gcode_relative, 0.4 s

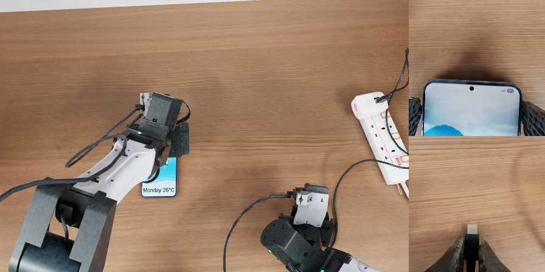R 217 -173 22, 78 -17 -60, -18 -98 5, 11. L 384 122 18, 44 0 -90, -2 -100 -1, 78. Camera 44 44 906, 35 -2 -93, -6 -100 0

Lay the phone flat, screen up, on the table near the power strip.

T1 G91 G1 X-1.0 Y1.0 Z-1.3 A-0.3 B0.7 C0.2 S0.0
T2 G91 G1 X-0.6 Y-14.4 Z32.8 A0.3 B2.6 C-0.4 S65.8
